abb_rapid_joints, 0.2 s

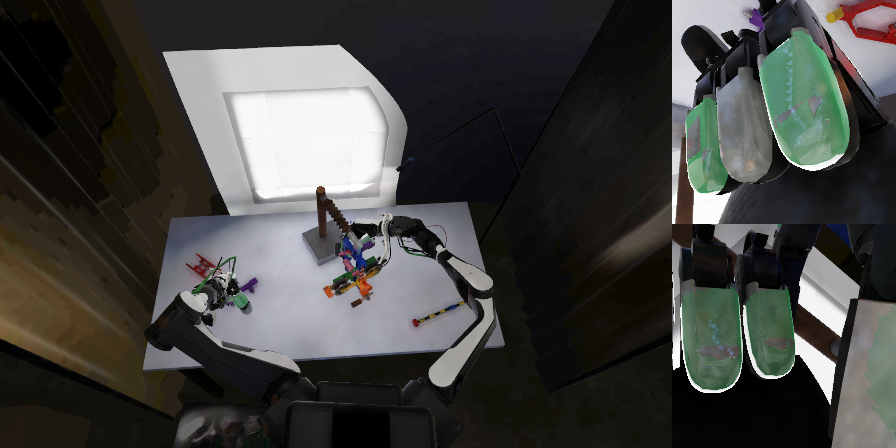R joints -16 -85 101 65 -34 -67, 464 27 183, -44 89 15, -76 -46 46, 17, tips 45 98 72, 49 54 77, 24 79 11, 36 79 -5, 51 78 -21. L joints 67 -13 42 23 1 -26, 272 347 153, -7 -64 -76, 69 52 -50, 43, tips 20 -110 69, 21 -39 72, 16 -78 7, 32 -76 -5, 50 -74 -17. Camera -192 45 1306, 56 2 -83, 3 -100 0
T_ROB_R: MoveAbsJ [-16.3,-84.5,100.6,64.7,-33.7,-67.4], vmax, fine, tool0;
T_ROB_R: g_MoveTo 17.2;
T_ROB_R: Set_thumb [45.0,97.9,72.1];
T_ROB_R: Set_index [49.1,54.1,76.8];
T_ROB_R: Set_middle [24.3,78.9,10.7];
T_ROB_R: Set_ring [36.1,79.1,-5.5];
T_ROB_R: Set_little [50.8,77.7,-20.7];
T_ROB_L: MoveAbsJ [66.6,-12.8,42.1,22.8,1.4,-25.8], vmax, fine, tool0;
T_ROB_L: g_MoveTo 43.2;
T_ROB_L: Set_thumb [20.0,-110.0,68.9];
T_ROB_L: Set_index [21.2,-38.7,72.4];
T_ROB_L: Set_middle [15.9,-77.6,7.1];
T_ROB_L: Set_ring [32.4,-76.4,-5.2];
T_ROB_L: Set_little [49.5,-74.3,-17.5];

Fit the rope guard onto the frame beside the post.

T_ROB_R: g_MoveTo 0.0;
T_ROB_R: Set_thumb [44.9,98.1,72.2];
T_ROB_R: Set_index [49.2,53.7,76.9];
T_ROB_L: MoveAbsJ [64.4,-14.7,43.0,34.7,8.7,-36.4], vmax, fine, tool0;
T_ROB_L: g_MoveTo 39.6;
T_ROB_L: Set_thumb [20.0,-109.7,68.9];
